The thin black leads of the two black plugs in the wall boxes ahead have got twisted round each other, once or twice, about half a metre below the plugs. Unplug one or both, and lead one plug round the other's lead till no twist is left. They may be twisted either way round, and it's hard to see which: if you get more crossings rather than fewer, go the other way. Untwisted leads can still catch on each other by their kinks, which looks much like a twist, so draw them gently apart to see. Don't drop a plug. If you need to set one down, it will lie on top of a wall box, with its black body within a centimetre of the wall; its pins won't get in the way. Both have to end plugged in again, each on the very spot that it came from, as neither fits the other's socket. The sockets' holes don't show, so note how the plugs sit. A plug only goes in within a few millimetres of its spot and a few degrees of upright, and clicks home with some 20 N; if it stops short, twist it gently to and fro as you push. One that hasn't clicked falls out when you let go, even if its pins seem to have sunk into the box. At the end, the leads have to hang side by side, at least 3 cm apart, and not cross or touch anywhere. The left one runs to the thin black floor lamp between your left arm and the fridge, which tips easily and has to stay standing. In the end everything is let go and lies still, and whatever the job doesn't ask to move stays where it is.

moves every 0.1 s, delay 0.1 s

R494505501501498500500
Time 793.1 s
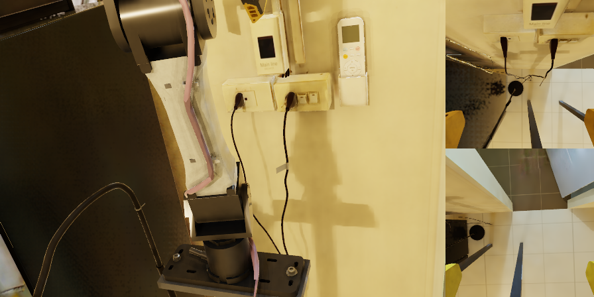C526 R619535389515591539593501463095 L497531435514588545594503467094

R489510503502497500500
R476520505504493500494
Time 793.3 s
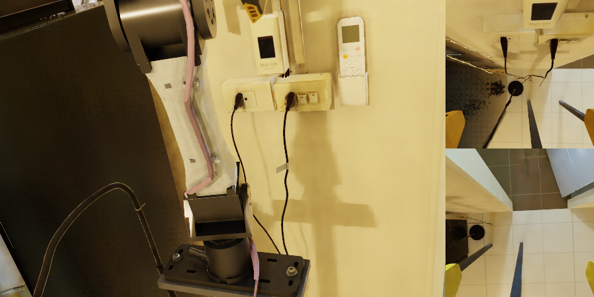C526 R618537389514591539593501463095 L497531435514588545594503467094

R466524508507490499494
R457530512510487499491
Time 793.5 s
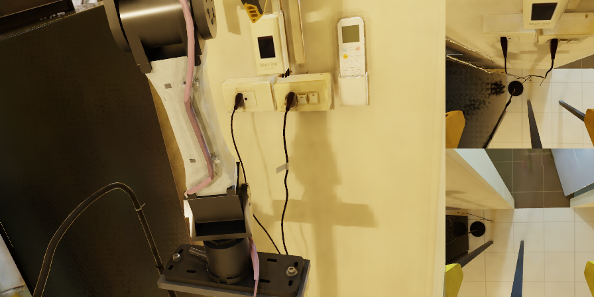C526 R612543389511591539595502470090 L497531435514588545594503467094

R454532516512486498494
R453534520513486499492
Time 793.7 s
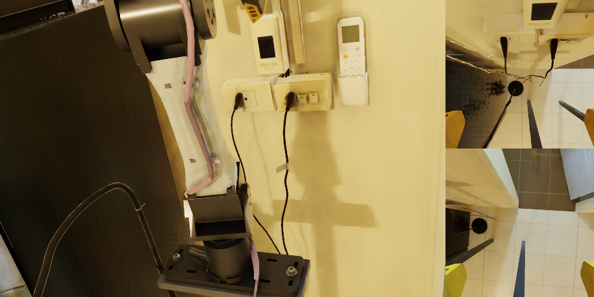C526 R606548389508591542597502476086 L497531435514588545594503467094

R453534522514486499494
R454533524515487499492
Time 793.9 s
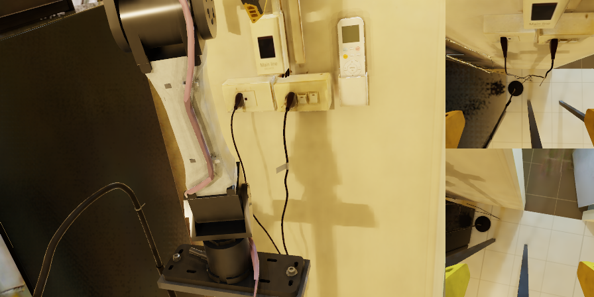C526 R597556390503589545599504487080 L497531435514588545594503467094

R454533524516488499494
R454532525516488499491 L503505501502500499500
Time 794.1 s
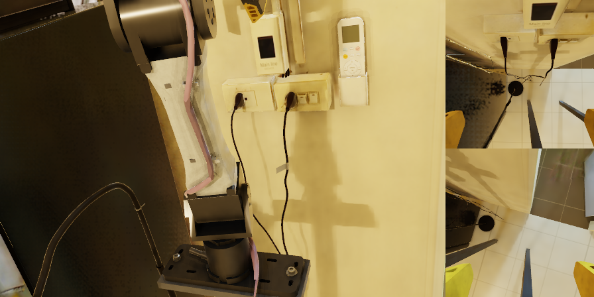C526 R586566392497587549600504499074 L497531435514588545594503467094

R454531526517488500494 L505511502505500498500
R454529527517489500492 L510522502510501496491
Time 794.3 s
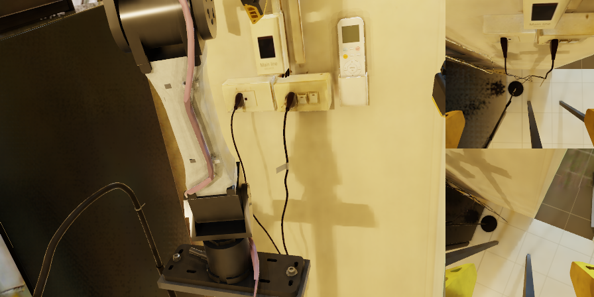C526 R577575393492585551600504509069 L498534435514588545594503466094

R453529528518489501494 L514525504515501494491
R451529529518489501491 L519528508521500491488
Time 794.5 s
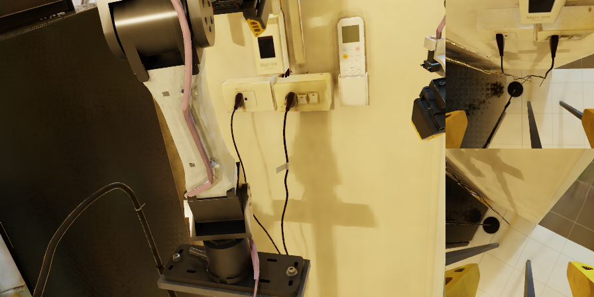C526 R572580394489584554599503516065 L499539434515587546594503466088

R451530529517488502494 L523529515526500489493
R451530529517490503494 L526530520529500488489
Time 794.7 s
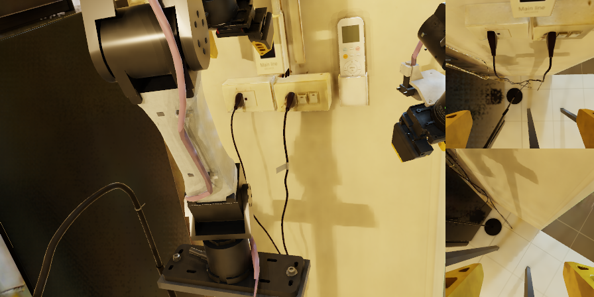C526 R562591396484582555596501527058 L502549432518582554593502464079

R452530529518492504500 L526527523530500487492
R454534526518496505500 L526522526532499487489
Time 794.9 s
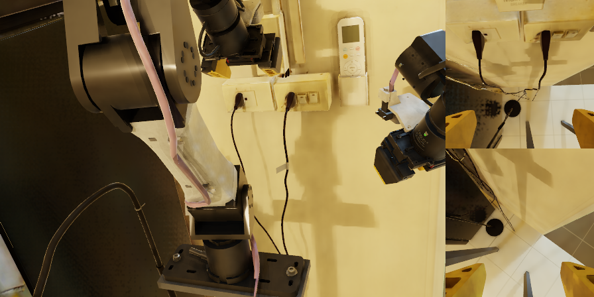C526 R554599397480580556594500534055 L506559432523576561593501463072

R456535524518500506500 L525519527533498486493
R458534524518502508500 L524515526533498486490
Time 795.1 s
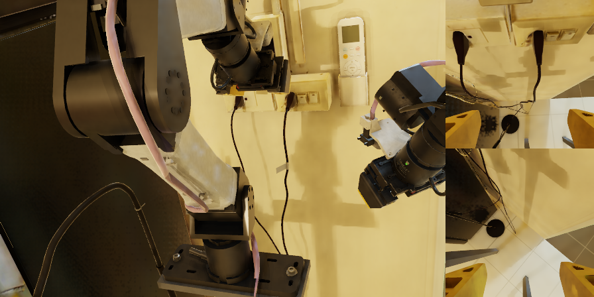C526 R550607398479580556593499537055 L509565433527570566592501462066

R457532525519503509500 L522511525532498486493
R457531525519504510500 L518499524530497487493
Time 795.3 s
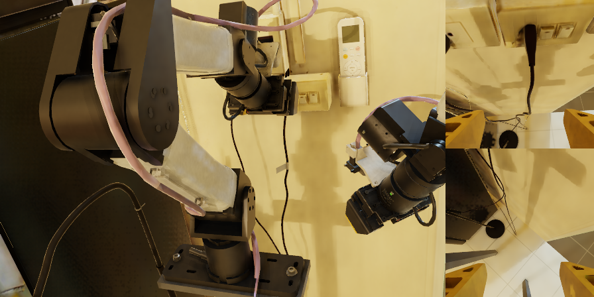C526 R543620398478578558592497539055 L513576434531560574592501461058

R455531524519504511500 L515490522527497488500
R452528527519504512500 L511481520523497489500
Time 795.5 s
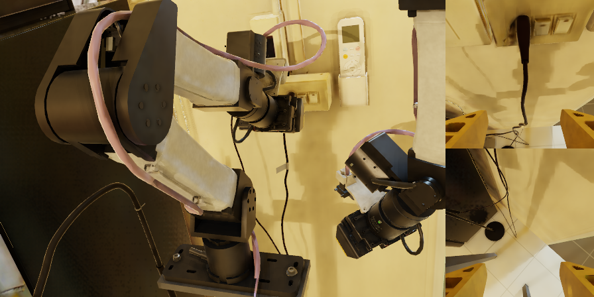C526 R539628397478577559592496539055 L515580435532554578592502461056

R450528528519504512500 L508477517519497491500
R453530525518504512500 L505477513514498493500
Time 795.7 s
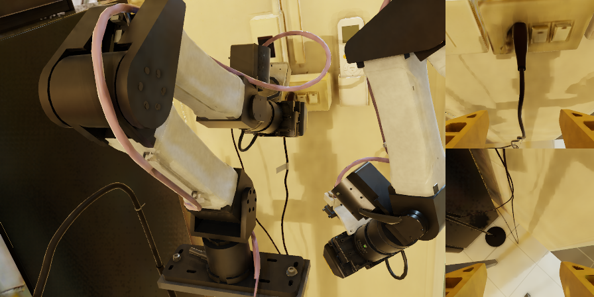C526 R531639400475572564592496540055 L516580438534545583592502462055

R457534519515504510500 L503480509510498495500
R467528514512504508500 L501486506506498496500
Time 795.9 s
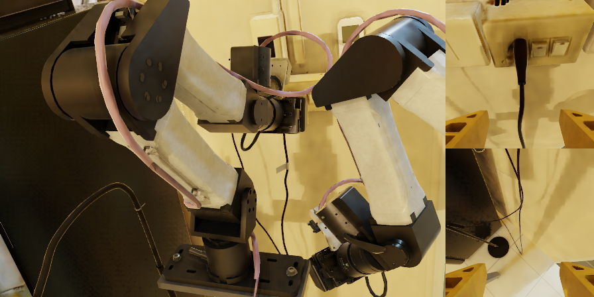C526 R523647402472568568592497540055 L517577439534540585592502462055

R474522512510504507500 L500491503504498497500
R484510510508504505500 L500494502503499497500
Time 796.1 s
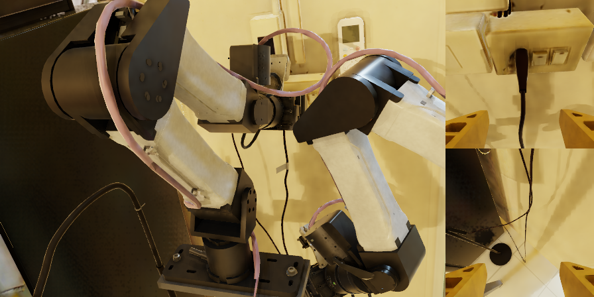C526 R518652403471564571592498540055 L517576440534538586593502462055

R492506508506504504500 L500495502502499498500
R498501504504504502500 L500496501
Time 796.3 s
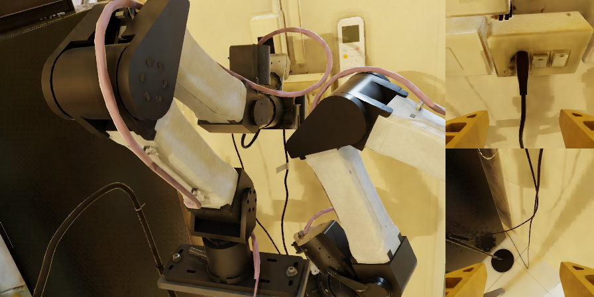C526 R516654404470562572592498539055 L517576440534537586593501463055

R500499503503503502500 L500497501
R500499502503503501500 L500498501
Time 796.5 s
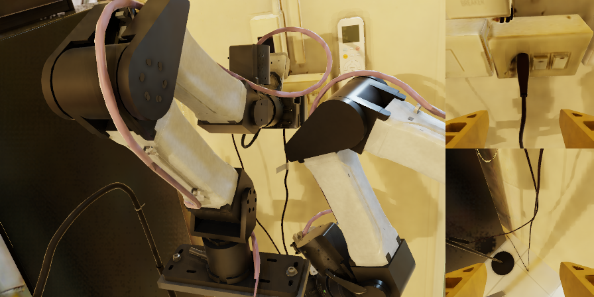C526 R516654404470561573592499538055 L517575440534537587593501463055

R500499502502502501500
R501500502502502501500
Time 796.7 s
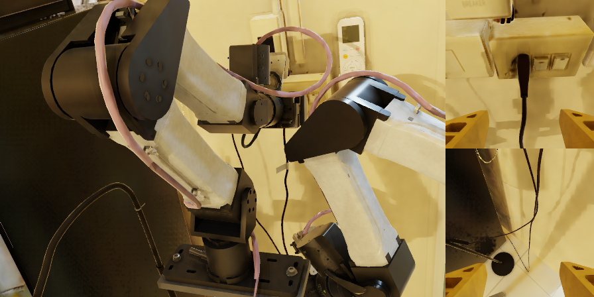C526 R516654404471561574592499538055 L517575440534536587593501463055

hold
hold
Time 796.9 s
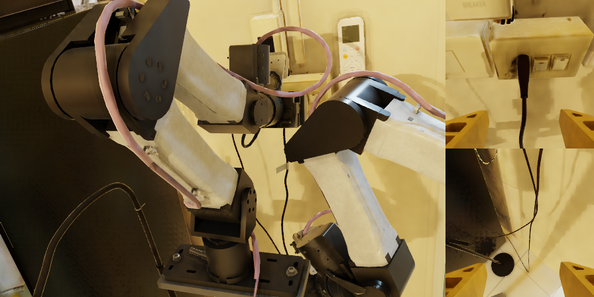C526 R516654404471560574593499538055 L517575440534536587593501463055

hold
hold
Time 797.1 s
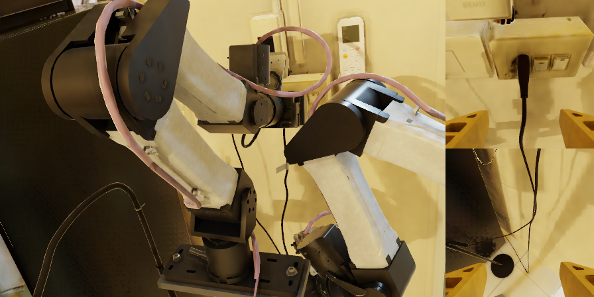C526 R516654405471560575593499537055 L517575440534536587593501463055

hold
hold
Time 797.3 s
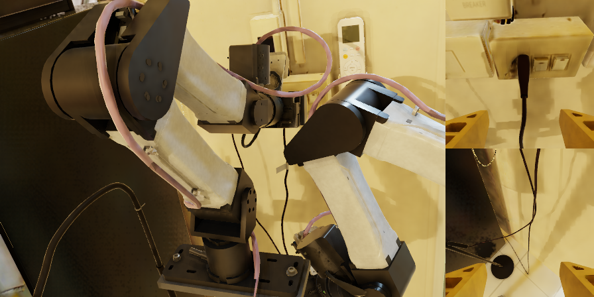C526 R516654405471559575593499536055 L517575440534536587593501463055

hold
hold
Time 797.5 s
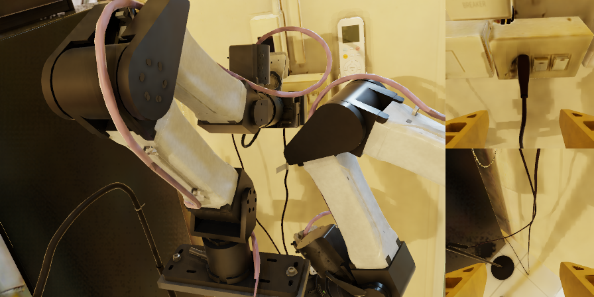C526 R516654405471559575593499536055 L517575440534536587593501463055

L503503507
L506506514
L509506521
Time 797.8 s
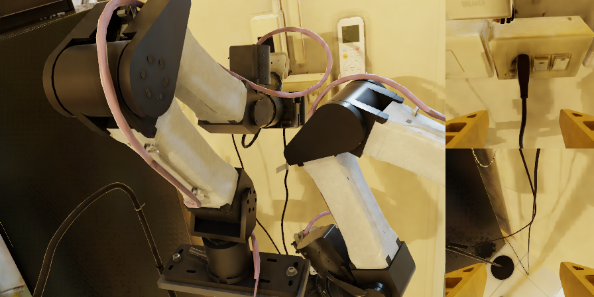C526 R516654405471559575593499536055 L518577441534538586593501463055

L510499525503500498500
L510488524506500496500
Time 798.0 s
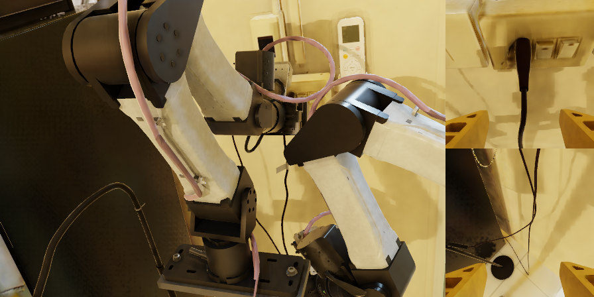C526 R516654405471559575593499536055 L519582444533542584593501463055

L509484523507500496500
L507486519506500497500
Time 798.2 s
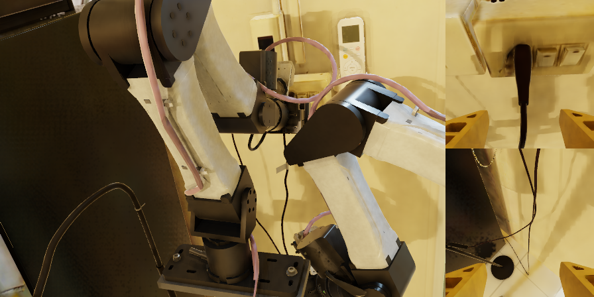C526 R516654405471559575593499536055 L520581447533540585593501463055

L506489517504500497500
L505492514503500498500
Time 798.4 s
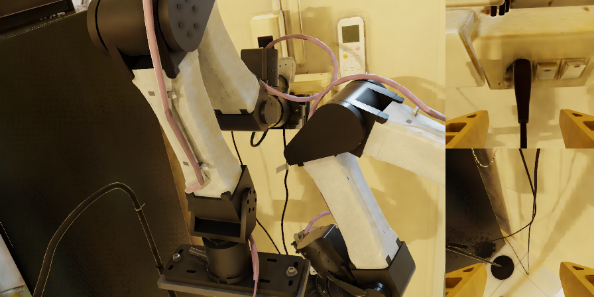C526 R516654405471559575593499536055 L521580449534539586593501463055

L505493513502500498500
L504494513
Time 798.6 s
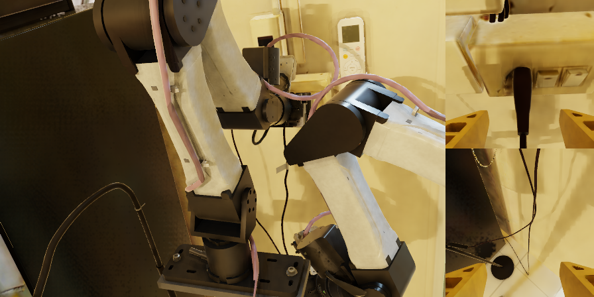C526 R516654405471559575593499536055 L522580450534538586593501463055

L504494513
L503495511
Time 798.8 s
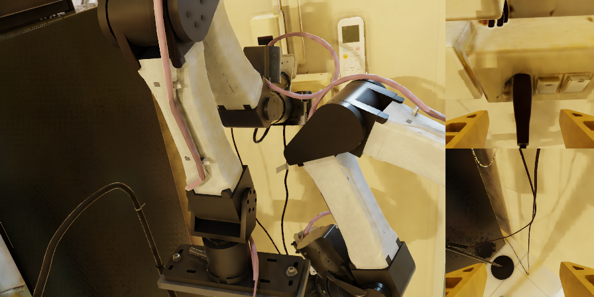C526 R516654405471559575593499536055 L522580452534538586593500463055

L502495508
L501496506
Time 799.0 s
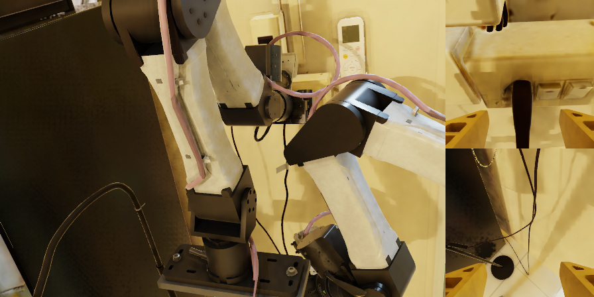C526 R516654405471559575593499536055 L523580453534538586593500463055

L500496505
L500496504
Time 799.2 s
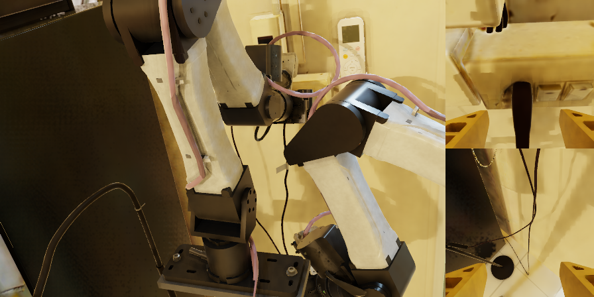C526 R516654405471559575593499536055 L523580453534538586593500463055

L500496504
L500496504
L500496504
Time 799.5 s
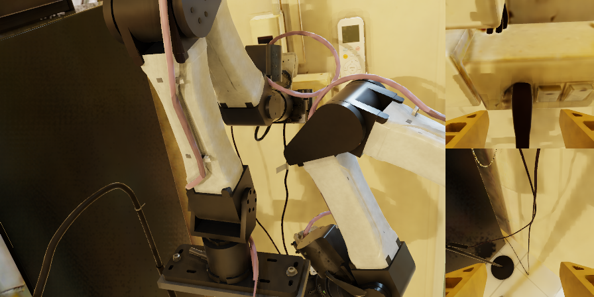C526 R516654405471559575593499536055 L523579453534537587593500464055

L500498503
hold
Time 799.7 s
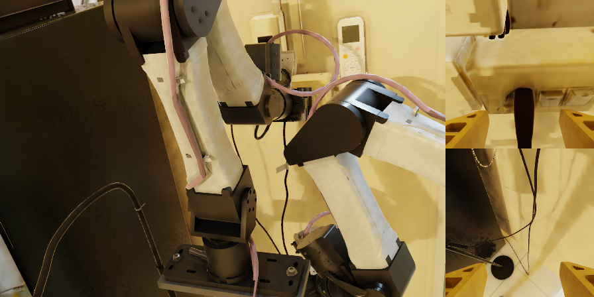C526 R516654405471559575593499536055 L523579454534536587593500464055

hold
hold
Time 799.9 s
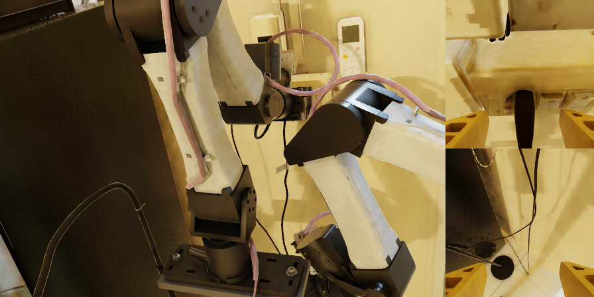C526 R516654405471559575593499536055 L523579454534536587593500463055

hold
hold
L500500500500500500460
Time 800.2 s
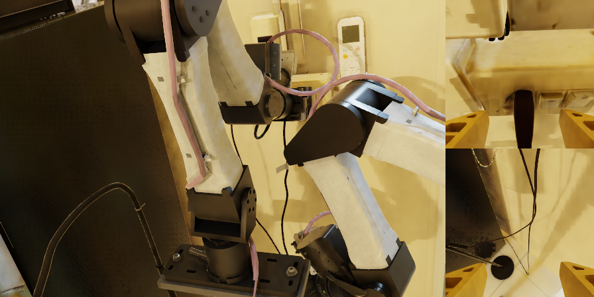C526 R516654405471559575593499536055 L523579454534536587593500463055

L500500500500500500460
L500500500500500500465
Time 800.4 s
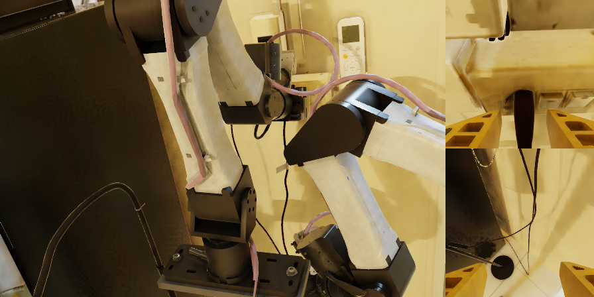C526 R516654405471559575593499536055 L523579454534536587593500463025

L500500500500500500484
L500500500500500500485
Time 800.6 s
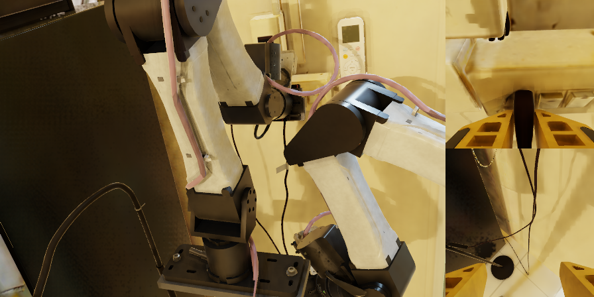C526 R516654405471559575593499536055 L523579454534536587593500463015

L500500500500500500485
L500500500501500500485
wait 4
L497499491
L493499482
R500492500 L488497472499500501490
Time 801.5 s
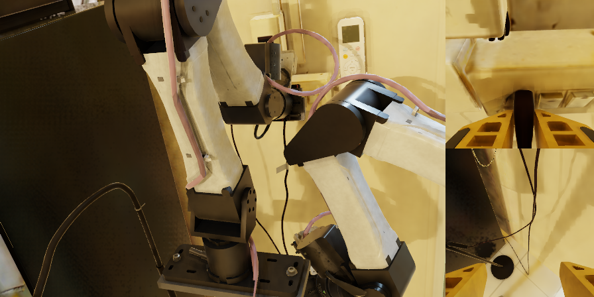C526 R516654405471559575593499536055 L523579454534536587593500463015

R500483501501500500500 L483494463498500501490
R501465502503499501500 L475484458494499503490
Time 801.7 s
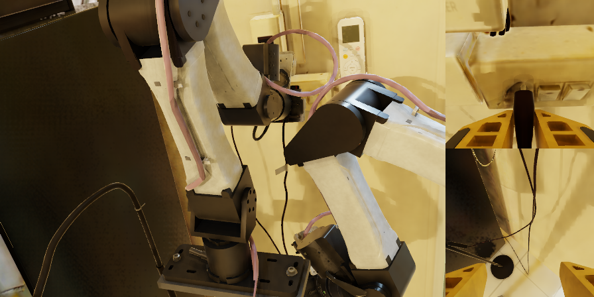C526 R517654404472560575593498536055 L521578450535537586593499463015

R498445506505499503500 L472475465490499505490
R495427511507499505500 L463474471483498508490
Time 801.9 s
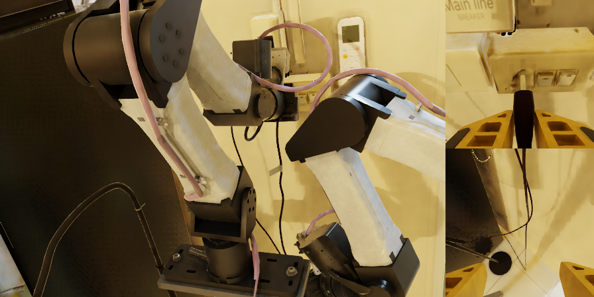C526 R519649403472561574593497537055 L516571444533536587594499465015

R494420513508499505500 L458474476478498510490
R497421511508498504500 L454480487477498510490
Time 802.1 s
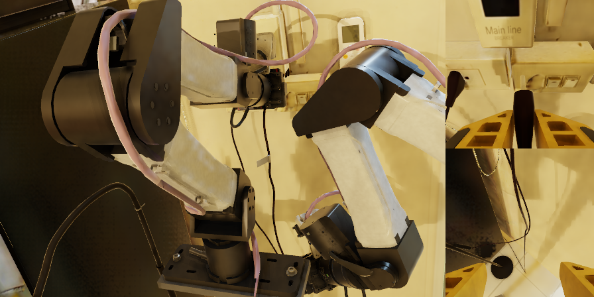C526 R517640404470558576593499537055 L511564442530539587595499468015

R503425509507499502500 L453487492477499508490
R507430507505499500500 L455491499480500506490
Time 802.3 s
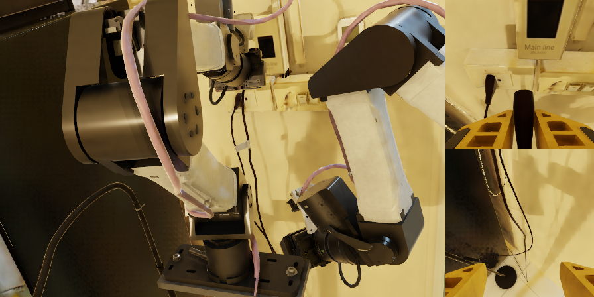C526 R516627406467553578592501538055 L501557443523547585597500474015

R508431506505499500500 L458488505483502505490
R508432506504499499500 L463484516489505503490
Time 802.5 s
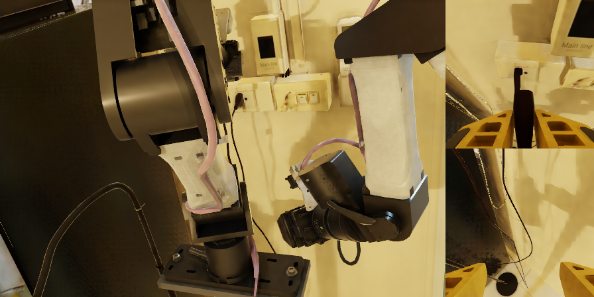C526 R516612407465548580592502539055 L489555446516558580598499480015

R509435505504499499500 L466481526493507502490
R500444514504504498500 L473485530497509502490
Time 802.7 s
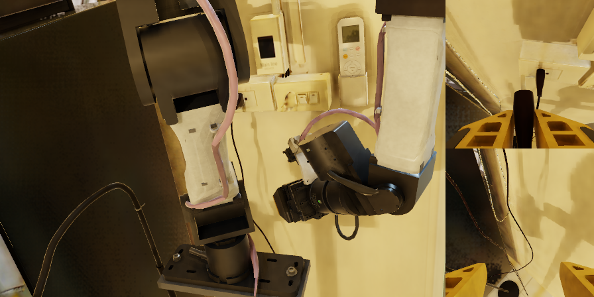C526 R516599409464544582592502539055 L481551451515562577598499482015

R490453523504509497500 L478487530499509501490
R476466538504516497500 L488489522500509501490
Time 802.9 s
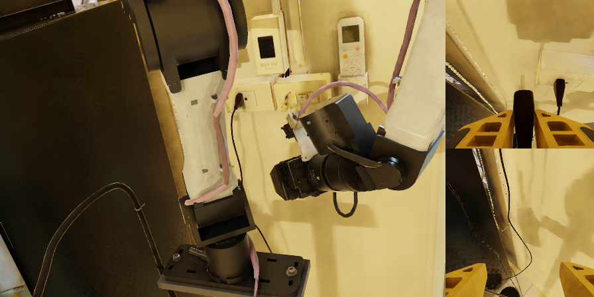C526 R515593410465543583592502538055 L476551456516563576598499481015

R470473546505521498500 L493488516501508501490
R470484546505525498500 L501490507502507501490
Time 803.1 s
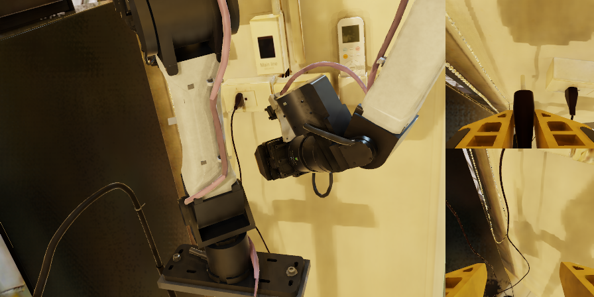C526 R509586418470539587595501532055 L473550460517564575598499479015

R476490544504528498500 L505492501502506501490
R485487541505530498500 L506494497501505500490
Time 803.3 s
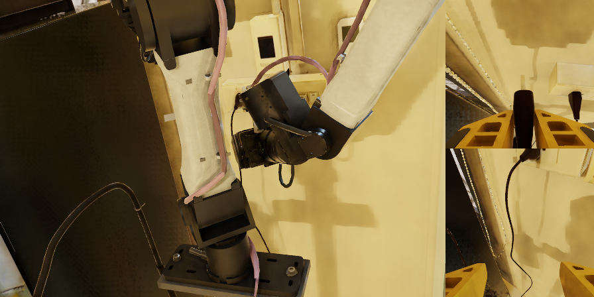C526 R501585425479537590597500523055 L472549462518564575597499477015

R490482539506530499500 L506495497501504500490
R495480535507531499500 L505494498501504500490
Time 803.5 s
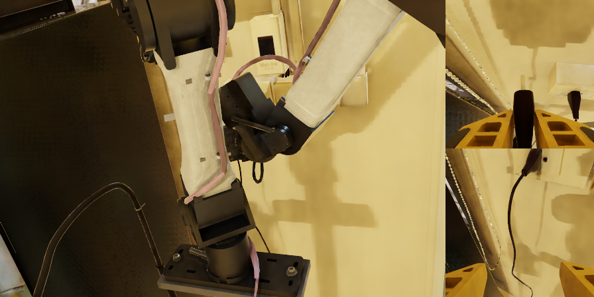C526 R494582434494534594600499507055 L472549462519564575597499476015

R498482533506531498500 L505494498502504500490
R501487532505528497500 L504494498502503500490
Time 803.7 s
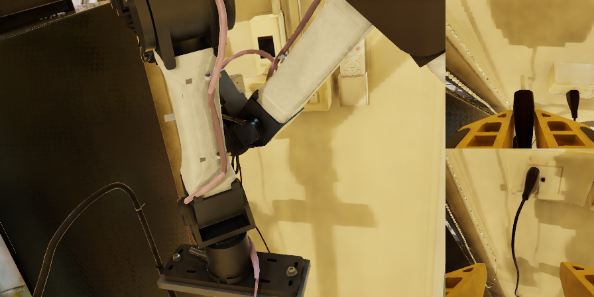C526 R491579441506531595600500494055 L473549462520564574597499475015

R505491531503525496500 L503496499
R510496526501521496500 L501496499
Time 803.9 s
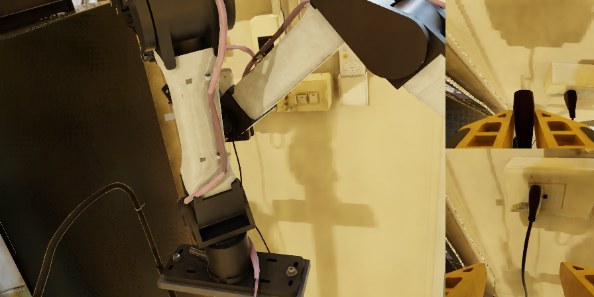C526 R489578445514529595599501485055 L473549462521563574597499474015

R512499522500517495500 L500496499
R516500513500512495500 L500497499
